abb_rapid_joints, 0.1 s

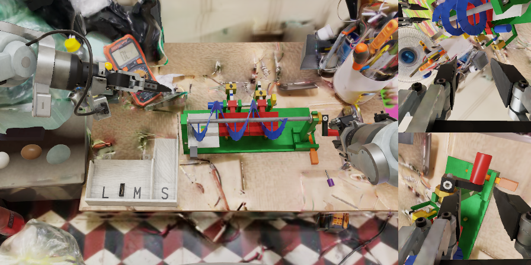R joints -53 41 -4 115 122 27 62, 445 -247 146, 52 -2 -85, -82 -28 -50, 33. L joints -17 -36 82 -75 79 -26 -45, 504 130 231, 12 -87 -49, 50 48 -72, 35. Camera 103 46 844, 44 1 -90, 1 -100 -1
T_ROB_R: MoveAbsJ [-53.2,41.3,-3.6,115.4,122.1,27.1,62.2], vmax, fine, tool0;
T_ROB_R: g_MoveTo 33.1;
T_ROB_L: MoveAbsJ [-17.1,-36.0,81.5,-74.6,78.5,-25.7,-44.8], vmax, fine, tool0;
T_ROB_L: g_MoveTo 35.3;

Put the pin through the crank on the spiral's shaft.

T_ROB_R: MoveAbsJ [-56.4,38.3,-7.2,116.5,116.3,24.6,57.1], vmax, fine, tool0;
T_ROB_R: g_MoveTo 32.9;
T_ROB_L: g_MoveTo 35.9;
